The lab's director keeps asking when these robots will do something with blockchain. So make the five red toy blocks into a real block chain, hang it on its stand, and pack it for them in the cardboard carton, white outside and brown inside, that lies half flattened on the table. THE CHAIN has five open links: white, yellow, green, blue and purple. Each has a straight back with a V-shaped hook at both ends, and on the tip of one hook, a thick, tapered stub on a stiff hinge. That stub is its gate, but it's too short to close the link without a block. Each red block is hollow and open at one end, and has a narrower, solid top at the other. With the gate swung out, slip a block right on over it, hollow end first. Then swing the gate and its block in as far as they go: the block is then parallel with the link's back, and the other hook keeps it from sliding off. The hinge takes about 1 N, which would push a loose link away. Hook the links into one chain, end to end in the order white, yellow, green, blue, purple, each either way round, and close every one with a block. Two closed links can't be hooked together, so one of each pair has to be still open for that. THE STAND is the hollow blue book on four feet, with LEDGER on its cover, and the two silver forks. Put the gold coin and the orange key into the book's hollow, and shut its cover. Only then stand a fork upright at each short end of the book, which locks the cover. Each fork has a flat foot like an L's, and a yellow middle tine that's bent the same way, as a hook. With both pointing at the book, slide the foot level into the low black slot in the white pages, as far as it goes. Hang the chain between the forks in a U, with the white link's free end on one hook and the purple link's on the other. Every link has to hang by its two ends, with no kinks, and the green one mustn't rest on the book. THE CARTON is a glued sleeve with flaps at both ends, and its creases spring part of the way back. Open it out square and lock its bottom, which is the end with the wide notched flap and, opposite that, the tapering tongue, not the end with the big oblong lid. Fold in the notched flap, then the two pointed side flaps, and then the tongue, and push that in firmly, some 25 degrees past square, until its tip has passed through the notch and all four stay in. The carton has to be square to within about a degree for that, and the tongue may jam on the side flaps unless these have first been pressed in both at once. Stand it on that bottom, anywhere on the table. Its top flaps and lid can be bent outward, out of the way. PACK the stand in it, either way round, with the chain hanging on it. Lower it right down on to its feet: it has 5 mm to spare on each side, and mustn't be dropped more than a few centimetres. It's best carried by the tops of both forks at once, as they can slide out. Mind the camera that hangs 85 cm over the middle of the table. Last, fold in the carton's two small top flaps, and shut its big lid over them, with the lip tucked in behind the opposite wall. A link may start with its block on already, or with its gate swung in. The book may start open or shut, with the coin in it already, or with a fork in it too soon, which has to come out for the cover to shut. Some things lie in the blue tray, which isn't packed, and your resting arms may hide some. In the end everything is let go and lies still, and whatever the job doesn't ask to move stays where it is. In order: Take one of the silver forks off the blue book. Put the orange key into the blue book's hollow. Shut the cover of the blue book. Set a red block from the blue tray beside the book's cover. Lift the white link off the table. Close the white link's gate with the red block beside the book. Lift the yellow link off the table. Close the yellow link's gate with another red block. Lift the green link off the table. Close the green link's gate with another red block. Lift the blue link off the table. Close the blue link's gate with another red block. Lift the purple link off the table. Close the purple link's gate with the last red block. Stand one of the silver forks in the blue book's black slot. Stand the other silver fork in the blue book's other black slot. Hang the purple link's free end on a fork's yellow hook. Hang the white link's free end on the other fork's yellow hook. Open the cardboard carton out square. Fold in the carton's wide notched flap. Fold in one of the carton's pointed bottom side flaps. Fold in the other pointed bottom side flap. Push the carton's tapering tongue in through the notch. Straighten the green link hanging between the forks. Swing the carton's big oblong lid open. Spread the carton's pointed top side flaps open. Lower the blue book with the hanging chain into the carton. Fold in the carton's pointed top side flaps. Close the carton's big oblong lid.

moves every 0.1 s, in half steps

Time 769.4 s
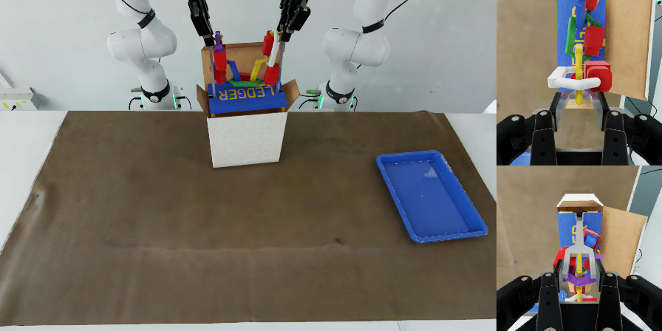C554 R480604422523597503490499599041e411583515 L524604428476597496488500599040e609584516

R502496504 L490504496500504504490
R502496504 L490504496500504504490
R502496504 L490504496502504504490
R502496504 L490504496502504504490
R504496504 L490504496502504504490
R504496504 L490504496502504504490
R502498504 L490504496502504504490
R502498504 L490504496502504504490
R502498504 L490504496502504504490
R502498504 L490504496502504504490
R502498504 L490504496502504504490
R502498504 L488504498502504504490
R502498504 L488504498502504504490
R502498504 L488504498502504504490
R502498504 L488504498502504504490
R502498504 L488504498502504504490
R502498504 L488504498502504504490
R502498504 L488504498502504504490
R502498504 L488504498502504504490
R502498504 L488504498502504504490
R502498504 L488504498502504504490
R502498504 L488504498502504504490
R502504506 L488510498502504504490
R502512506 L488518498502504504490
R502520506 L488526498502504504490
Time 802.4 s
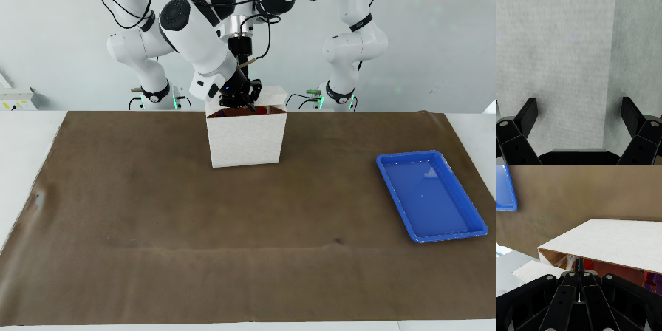C554 R508649410547586518412548498000e415584500 L500657431506570429493571570087e584603559

R486488572506500504500 L508514500
R486494566506502506500 L508514500
R486500562508502506500 L508514500
R488502560508502506500 L508514502
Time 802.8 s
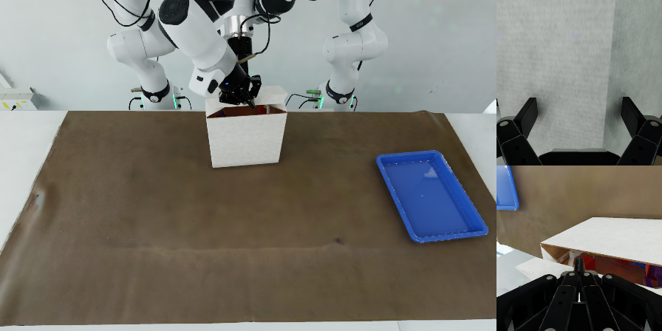C554 R508647411547586517413548498000e415584502 L500657431506570429493571570087e584603559

R488502560508500506500 L508514502
R488502560508500506500 L508514502
R488502560508500506500 L508514502
R488502560508500506500 L508514502
R488502560508500506500 L508514502
R488502560508500506500 L508514502
R488502560508500506500 L508514502
R488502560508500506500 L508514502
R486502564508500506500 L508514502
R486500570508500506500 L508514502
R486498574508500506500 L508514502
R486496580508500506500 L508514502
R486496580508500506500 L508514500
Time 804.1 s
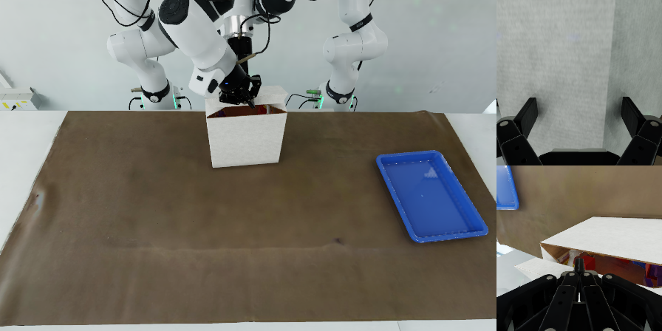C554 R508647411547586517412548498000e415584502 L500657431506570429493571570087e584603559

R486496578508500506500 L508514500
R486496574508500506500 L508514500
R486496572508502506500 L508514500
R486496572508502506500 L508514500
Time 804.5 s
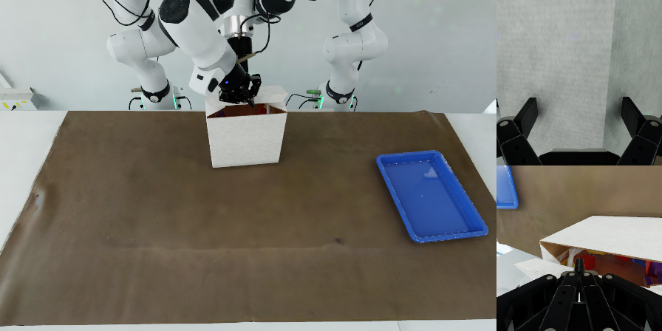C554 R508647412547587517412548498000e415584503 L500657431506570429493571570087e584603559

R486496570508500506500 L508514500
R486496570508500506500 L508514500
R486496570508500506500 L508514500
R486496570508500506500 L508514500
R486496570508500506500 L508514500
R486496570508500506500 L508514500
R486496570508500506500 L508514500
R486496570508500506500 L508514500
R486496570508500506500 L508514500
R486496576508500506500 L508514500
R486494580508500506500 L508514500
R486492584508500506500 L508514500
R484492590508500506500 L508514500
R486492590508500504500 L508514500
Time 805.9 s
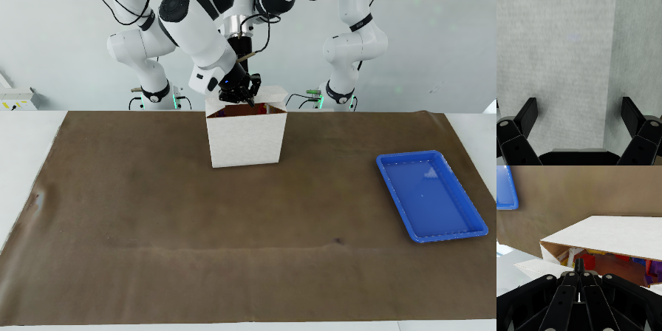C554 R508647412547587517412548498000e414584504 L500657431506570429493571570087e584603559

R486492588508500506500 L508514500
R486494588508500506500 L510516500
R486494586510498506500 L510516500
R486496586510498506500 L510516500
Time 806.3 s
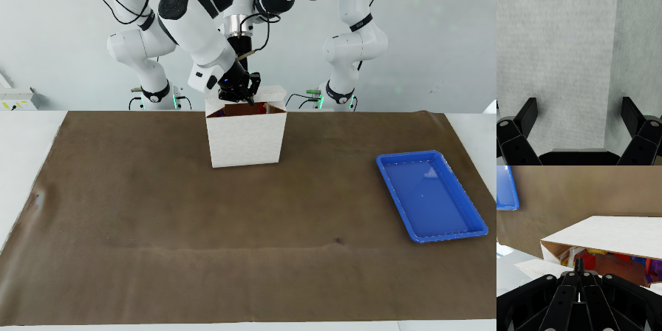C554 R508647413547587516412548498000e414584504 L500657432506570429493571570087e584603559

R486496586510498506500 L512518500
R486496586510498506500 L512518500
R486496586510498506500 L512518500
R486496586510498506500 L512518500
R486496586510498506500 L512518500
R486496586510498506500 L512518500
R486496586510498506500 L512518500
R486496586510498506500 L512518500
R486496586510498506500 L512518500
R488498572510498506500 L512518500
R490498558510498506500 L512518498
R490500546510498506500 L512518498
R492502534510498506500 L512518498
R494504524510498506500 L512518498
R494506516510498506500 L512518498
R494506514510498506500 L512518500
R492508510508498506500 L510520500
R494510504508500506500 L510520500
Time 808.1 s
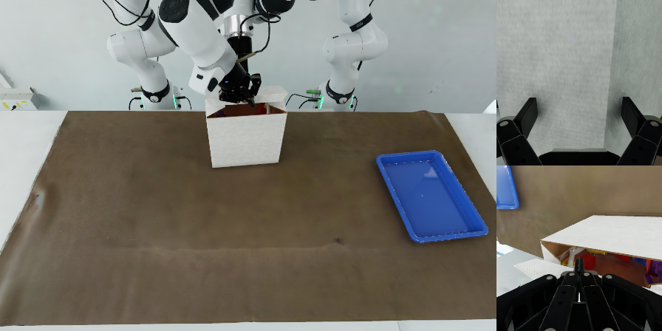C554 R508647412547586518412548498000e415584503 L500657431506570429493571570087e584603559

R494512502506500506500 L510520500
R492514498506500506500 L510520500
R492514496506500506500 L510522500
R492514496506500506500 L510522500
